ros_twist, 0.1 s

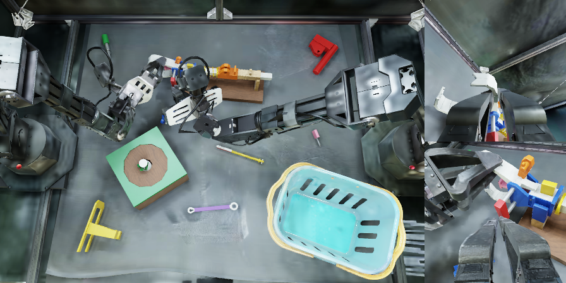R 160 110 76, 72 56 -42, 52 -83 -21, 0. L 220 144 108, 90 -42 -6, -14 -43 89, 5. Camera -248 -5 862, 32 2 -95, 2 -100 -2

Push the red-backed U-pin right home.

right_twist: {linear: {x: 0.002, y: 0.004, z: 0.001}, angular: {x: 0.00, y: 0.00, z: 0.00}}
right_gripper: {position: 0.000}
left_twist: {linear: {x: 0.000, y: 0.000, z: 0.000}, angular: {x: 0.00, y: 0.00, z: 0.00}}
left_gripper: {position: 0.000}
